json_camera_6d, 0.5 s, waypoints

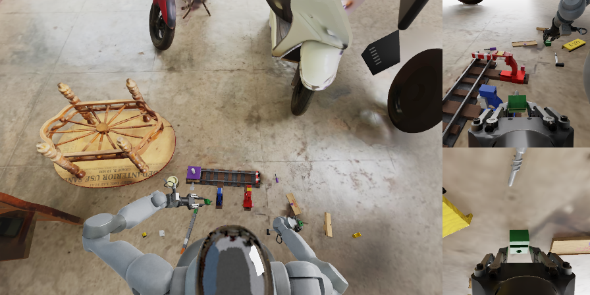R 510 488 1458, 61 22 76, -26 -85 46, 36. L -95 324 1358, 81 15 57, 17 87 -47, 30. Camera 1541, -1 -47 -88
{"right": {"position": [0.510, 0.488, 1.458], "rotation": [-0.748, 0.478, 0.460, -0.263, -0.850, 0.456], "gripper": 0.036}, "left": {"position": [-0.095, 0.324, 1.358], "rotation": [0.563, -0.472, -0.679, 0.166, 0.869, -0.466], "gripper": 0.030}}

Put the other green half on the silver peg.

{"right": {"position": [0.506, 0.483, 1.447], "rotation": [-0.752, 0.480, 0.452, -0.263, -0.847, 0.462], "gripper": 0.000}, "left": {"position": [-0.104, 0.328, 1.363], "rotation": [0.584, -0.452, -0.674, 0.141, 0.875, -0.464], "gripper": 0.000}}
